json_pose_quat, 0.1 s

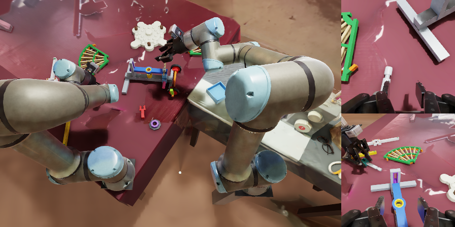R 516 127 231, 18 75 -64, 97 -23 0, 56. L 430 446 75, 38 -10 -92, -54 -83 -14, 45. Camera -198 44 975, 47 3 -88, 3 -100 -1
{"right": {"position": [0.516, 0.127, 0.231], "rotation": [0.262, -0.709, -0.563, -0.334], "gripper": 0.056}, "left": {"position": [0.430, 0.446, 0.075], "rotation": [0.010, -0.934, 0.293, -0.202], "gripper": 0.045}}

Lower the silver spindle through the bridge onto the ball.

{"left": {"position": [0.411, 0.500, 0.080], "rotation": [-0.019, -0.929, 0.328, -0.169]}}
